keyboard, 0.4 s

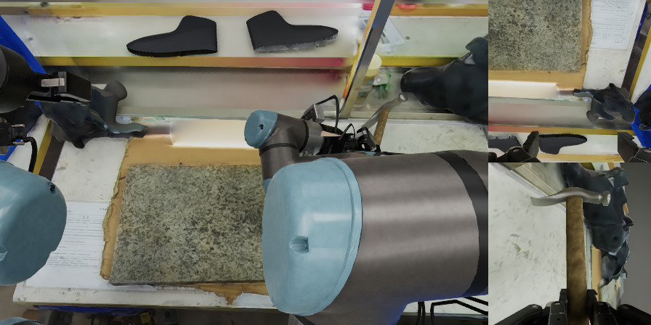R 299 718 464, 88 47 12, 47 -88 -1, 25. L -278 416 363, 2 86 51, -100 2 -1, 87. Camera 859, 0 85 52, 100 0 0

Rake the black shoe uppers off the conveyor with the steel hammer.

R> a60 r40 s52 k1 q10 l3 x25
